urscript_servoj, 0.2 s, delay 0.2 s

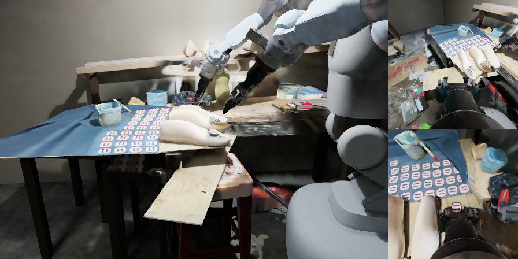R joints 46 55 -113 73 143 -27 21, 653 -298 12, 37 0 -93, 0 -100 0, 63. L joints 107 19 -73 -136 -134 25 -49, 427 193 182, 55 -15 -82, -26 -96 0, 62. Camera 336 1107 463, 20 -91 -36, -98 -21 0
servoj([0.7944, 0.9622, -1.9707, 1.2782, 2.4989, -0.4677, 0.3595]) # right
rq_move(100) # right
servoj([1.8673, 0.3376, -1.2805, -2.3742, -2.3329, 0.4305, -0.8571]) # left
rq_move(102) # left

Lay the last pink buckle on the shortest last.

servoj([0.7944, 0.9622, -1.9714, 1.2782, 2.4989, -0.4663, 0.3593]) # right
rq_move(167) # right
rq_move(100) # left
